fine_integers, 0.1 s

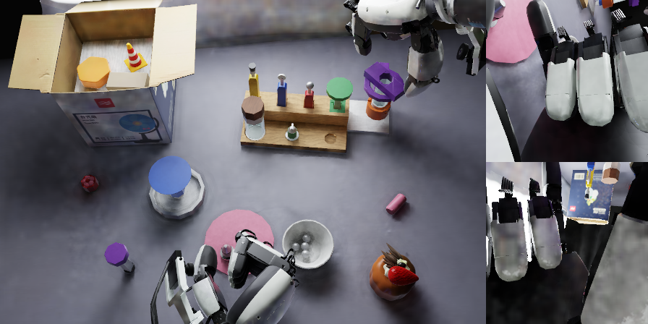R 585 -156 143, -29 38 -88, -79 -62 0, 70, tips 37 120 70, 41 24 77, 22 73 5, 37 71 -9, 48 71 -25. L 363 70 45, 55 26 -79, 42 -91 0, 29, tips 44 -98 70, 44 -42 73, 22 -72 11, 34 -72 -3, 47 -70 -18. Camera 136 -7 712, 47 7 -88, 1 -100 -8
58478,-15584,14341,-25565,12451,6554,7036,3701,12004,7014,4144,2401,7671,2210,7346,471,3675,7141,-909,4836,7053,-2531,36309,6997,4531,-27830,-6103,-9450,2946,4444,-9806,7001,4406,-4231,7308,2195,-7228,1088,3447,-7171,-323,4706,-7011,-1819

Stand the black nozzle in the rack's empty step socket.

58489,-15590,14345,-25562,12453,6550,7561,3710,11952,7015,4152,2447,7667,2210,7346,471,3674,7141,-909,4828,7050,-2540,36381,6972,4033,-27814,-6066,-9513,2648,4440,-9873,7017,4404,-4174,7326,2194,-7228,1088,3441,-7170,-329,4704,-7011,-1820
